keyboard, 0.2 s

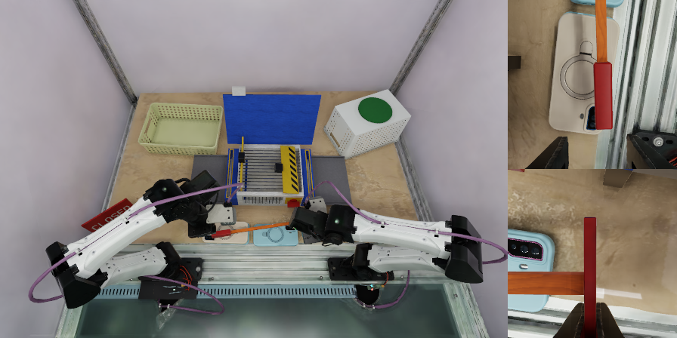R 179 871 274, -3 95 32, 99 -2 14, 4. L -133 794 263, 25 97 4, 13 1 -99, 34. Camera 949, -1 87 50, 100 1 0

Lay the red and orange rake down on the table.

R> d1 f1 s1 x4 L> d1
